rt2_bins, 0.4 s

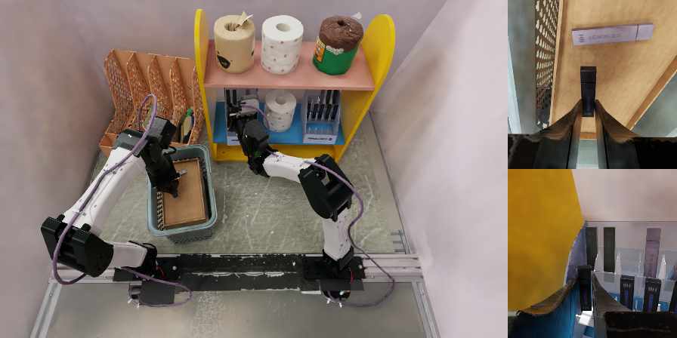R 484 39 243, 93 34 16, 36 -92 -16, 13. L 205 215 186, 19 -1 -98, 40 -91 8, 12. Camera -178 -8 951, 51 -3 -86, -1 -100 3

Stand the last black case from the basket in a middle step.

0 128 128 128 128 128 128 255 127 129 136 125 120 128 255
